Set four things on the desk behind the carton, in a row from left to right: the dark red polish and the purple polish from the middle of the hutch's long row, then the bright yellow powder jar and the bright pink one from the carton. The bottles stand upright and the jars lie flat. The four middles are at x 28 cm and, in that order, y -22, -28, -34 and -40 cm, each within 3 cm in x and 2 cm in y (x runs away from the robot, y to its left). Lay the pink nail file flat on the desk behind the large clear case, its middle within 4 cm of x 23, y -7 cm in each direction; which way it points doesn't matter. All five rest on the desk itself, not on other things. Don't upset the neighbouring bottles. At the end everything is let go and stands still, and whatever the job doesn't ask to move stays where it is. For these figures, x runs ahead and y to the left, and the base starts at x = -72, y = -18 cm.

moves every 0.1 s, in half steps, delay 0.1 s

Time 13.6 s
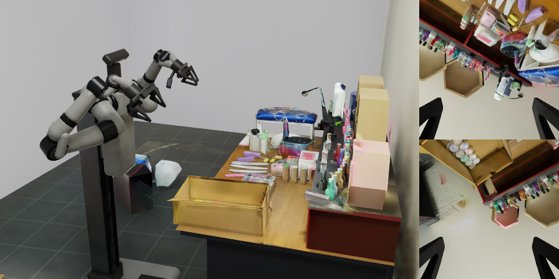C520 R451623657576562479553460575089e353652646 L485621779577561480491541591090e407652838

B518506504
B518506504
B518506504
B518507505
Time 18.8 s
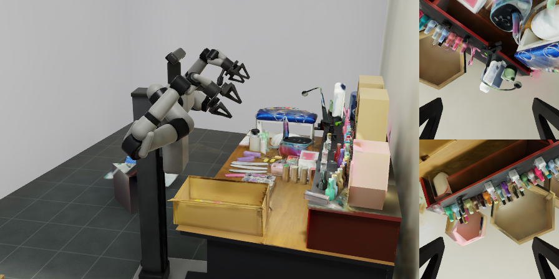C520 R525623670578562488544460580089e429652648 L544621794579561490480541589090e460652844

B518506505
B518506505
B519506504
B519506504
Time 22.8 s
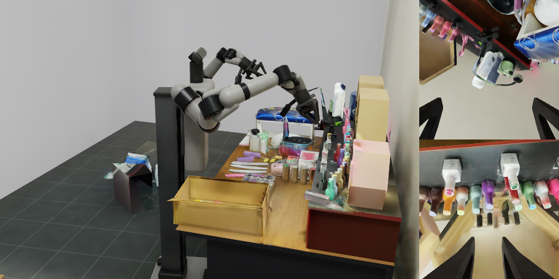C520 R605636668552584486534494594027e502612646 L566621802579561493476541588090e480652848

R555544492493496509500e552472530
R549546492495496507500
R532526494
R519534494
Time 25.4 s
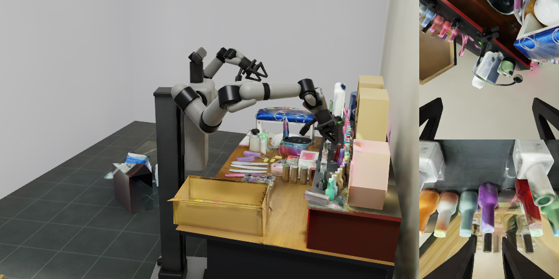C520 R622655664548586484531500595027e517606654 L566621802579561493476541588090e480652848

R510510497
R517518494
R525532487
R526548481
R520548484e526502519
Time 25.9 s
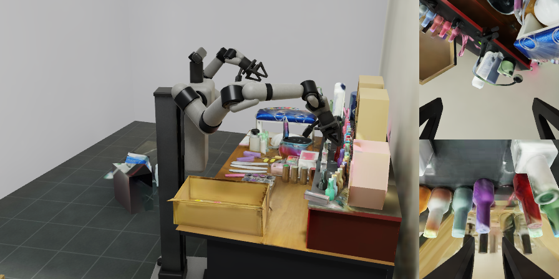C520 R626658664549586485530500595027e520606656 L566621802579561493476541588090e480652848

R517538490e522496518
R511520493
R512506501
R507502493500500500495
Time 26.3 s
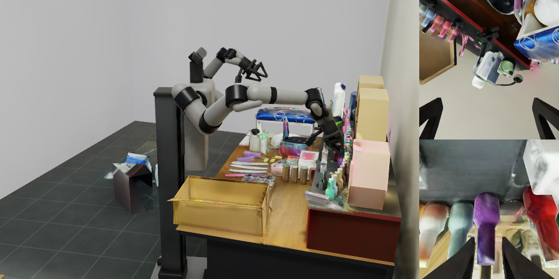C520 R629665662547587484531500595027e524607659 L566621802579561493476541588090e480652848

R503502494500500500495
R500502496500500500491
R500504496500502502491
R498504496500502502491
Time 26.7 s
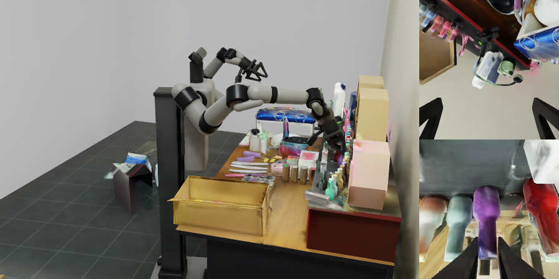C520 R630664662549586484530500595018e524607659 L566621802579561493476541588090e480652848

R498504496500502502492
R498502496500500502495
R498504496500500502495
R497492494500502500505
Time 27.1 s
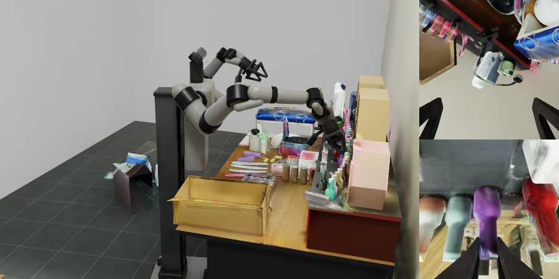C520 R630664662549586484530500595016e524607659 L566621802579561493476541588090e480652848

R497482494
R498460496
R498438496e500466514
R495414493
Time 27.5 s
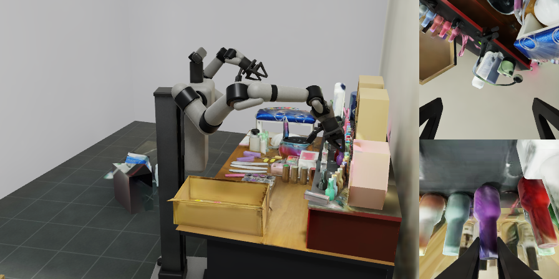C520 R629661662548587485530500595016e524605660 L566621802579561493476541588090e480652848

R490406499
R488414499
R487424495
R489462493
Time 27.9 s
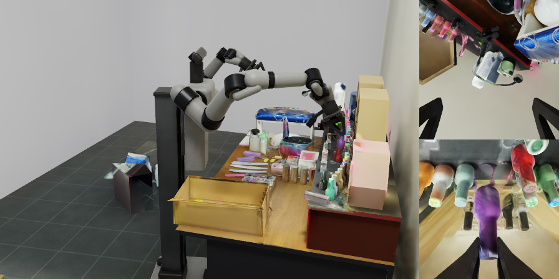C520 R628644663549586485530500595016e523598662 L566621802579561493476541588090e480652848

R495488493
R497500492
R497502492
R497500494
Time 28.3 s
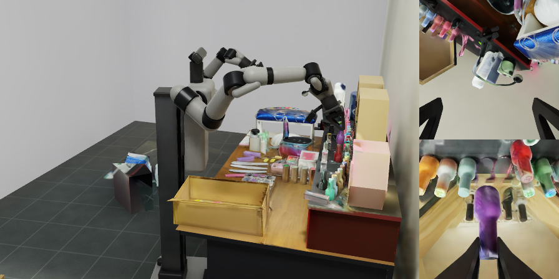C520 R627640663549586484530500595016e522595663 L566621802579561493476541588090e480652848

R497500494
R497500494
R498500496
R498500496
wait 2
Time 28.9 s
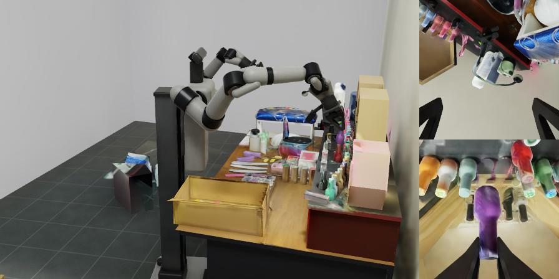C520 R627640663549586484530500595016e521595662 L566621802579561493476541588090e480652848

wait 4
R483500494500506502500
R466500488500512502500
R448498484502520498500
R437490481502526496500
R452488487502520496500
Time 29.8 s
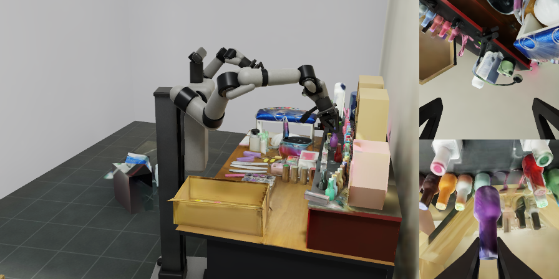C520 R619642660544587478541502591016e515596657 L566621802579561493476541588090e480652848

R454488485502520496500
R442492482502526498500
R442494486502522498500
R444496482502524498500
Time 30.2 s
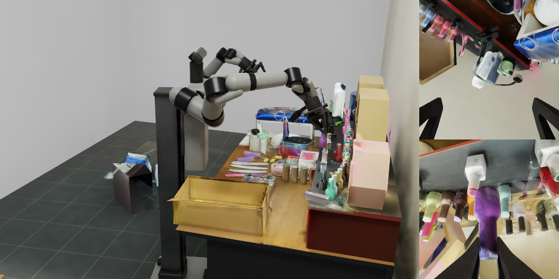C520 R607641656541587471555502583016e503599649 L566621802579561493476541588090e480652848

R437500479502528498500
R448502484502524498500e458556471
R456512481502524496500
R453522475502528496500
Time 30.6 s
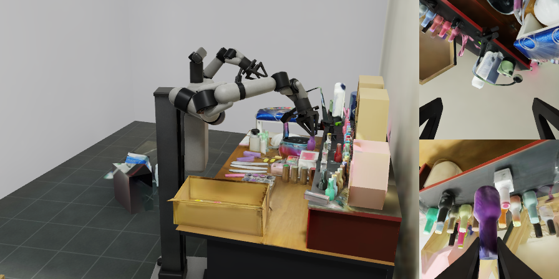C520 R596642651535587464570501572016e494608643 L566621802579561493476541588090e480652848

R462526480502522498500
R471534477502522498500
R471538473498526496500
R475536477500522498500
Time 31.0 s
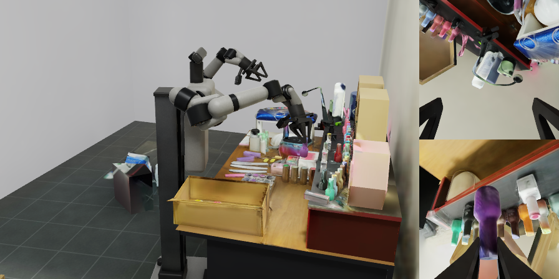C520 R588648645528587459581501558016e488619640 L566621802579561493476541588090e480652848

R475548477502522500500
R476550470500526498500
R477548474498524498500
R477552474500522498500
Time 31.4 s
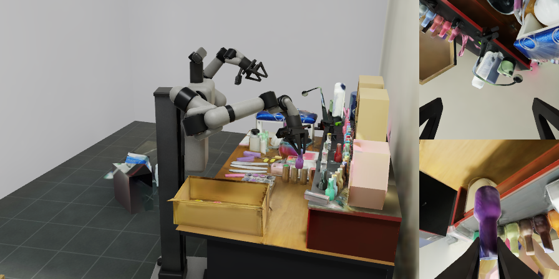C520 R583658639521587455590501543016e485628639 L566621802579561493476541588090e480652848

R479554474500522498500
R479556474500522498500
R482560482498518498500
R484566486500516500500
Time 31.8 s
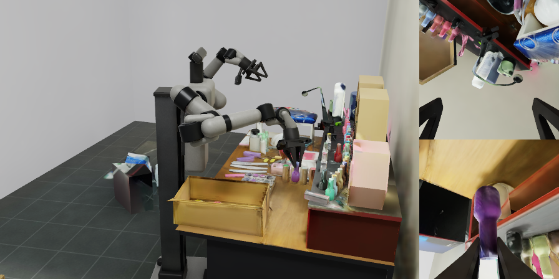C520 R579669633514586452596500528016e482634639 L566621802579561493476541588090e480652848

R487564489500512500500
R495562494500506498500
R502566502
R502560504
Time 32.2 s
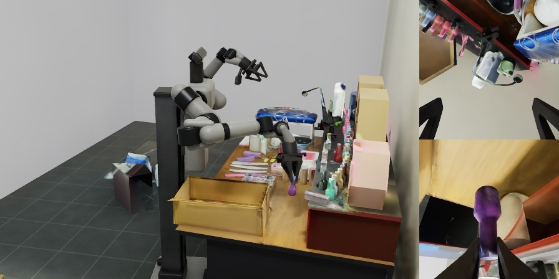C520 R576682630510587452598500520016e480637639 L566621802579561493476541588090e480652848

R503556506
R506552503
R504542504
R502538502
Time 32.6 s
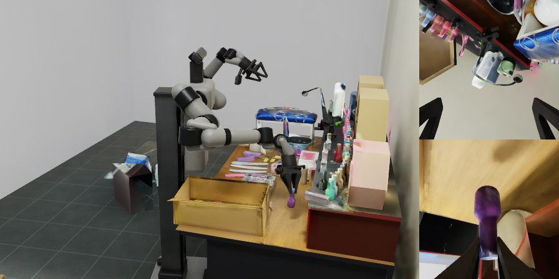C520 R576694631509587452598501521016e481638639 L566621802579561493476541588090e480652848

R506530501
R506528499
R506522497
R506512497
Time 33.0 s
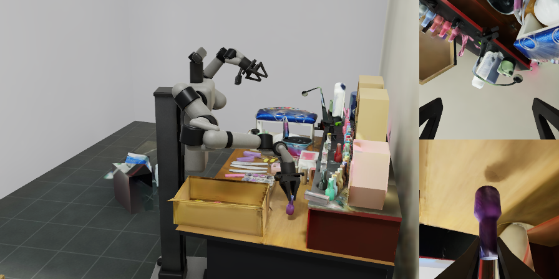C520 R576701632509587452598501521016e483637639 L566621802579561493476541588090e480652848

R506508497
R506510497
R504512498
R504512500
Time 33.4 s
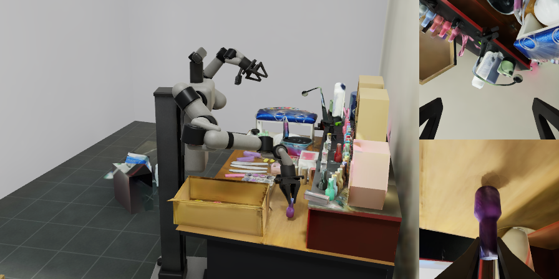C520 R576704631510587452598501521016e484636639 L566621802579561493476541588090e480652848

R506512499e514482496
R506506497e514480496
R513490505
R513490507499498494500
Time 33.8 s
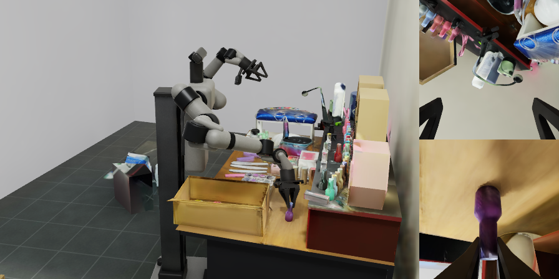C520 R575707630508587451598502520017e485634638 L566621802579561493476541588090e480652848

R509492505
R507494505
R507494505
R507494505
R507494505
R507494505
R507494505
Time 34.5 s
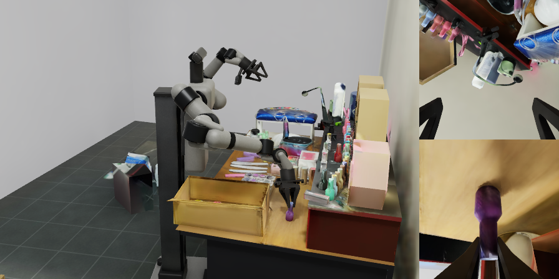C520 R575707630509587451598502520017e486634638 L566621802579561493476541588090e480652848

R506494503
R506496501
R504498502
R500498500
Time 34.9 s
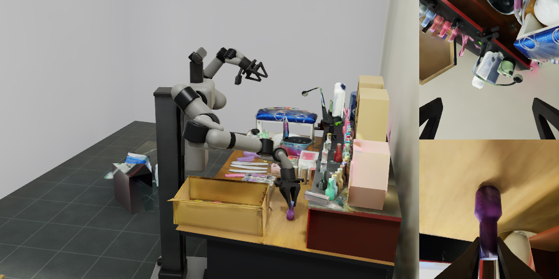C520 R576707631510587451598500520017e486634638 L566621802579561493476541588090e480652848

hold
hold
hold
hold
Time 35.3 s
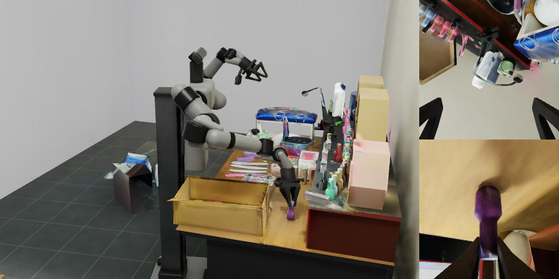C520 R576707631511587451598500520017e485634638 L566621802579561493476541588090e480652848

R500500502500500500521
R500500502500500500521
R500500502500498502513
hold
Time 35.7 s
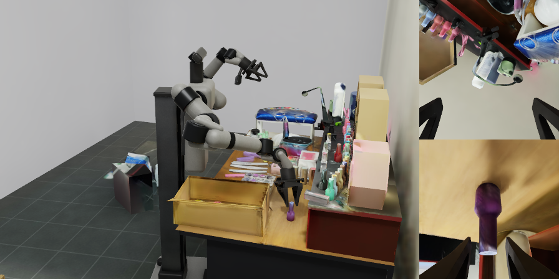C520 R576707631511587451598499520035e485634638 L566621802579561493476541588090e480652848

hold
hold
R497482508
R496464515
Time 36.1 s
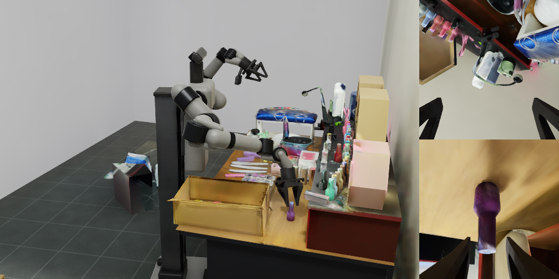C520 R576706631510587451598500521036e485634638 L566621802579561493476541588090e480652848

R497434523
R499412524
R501396522
R500390520
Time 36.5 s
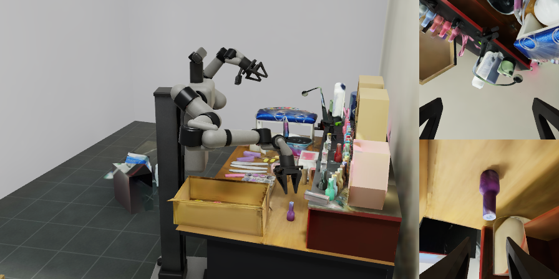C520 R575692636510587451598501521036e481637639 L566621802579561493476541588090e480652848

R510394533502488500500
R522400548504474502500
R528420555504466504500
R532434553504464504500
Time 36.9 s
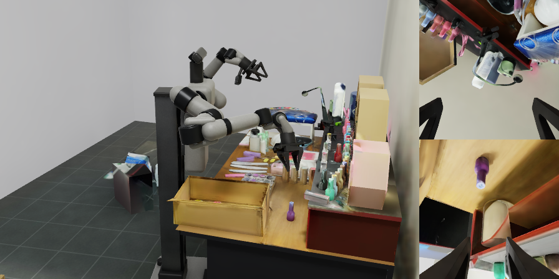C520 R577673644514588455594501533036e482634639 L566621802579561493476541588090e480652848

R534448550504464504500
R536456548504466504500
R534460550505464506500
R536458548505464506500e536438516
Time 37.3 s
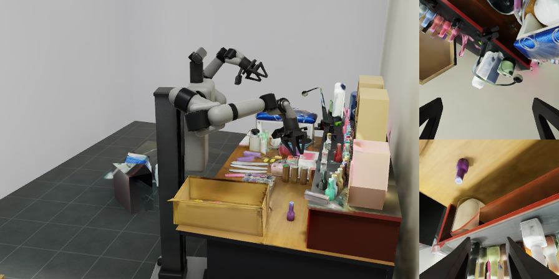C520 R584663655523590463582502557036e488622639 L566621802579561493476541588090e480652848

R536456548505464506500e537442520
R532472553505464507500
R528482551505464509500
R536462552505464506500
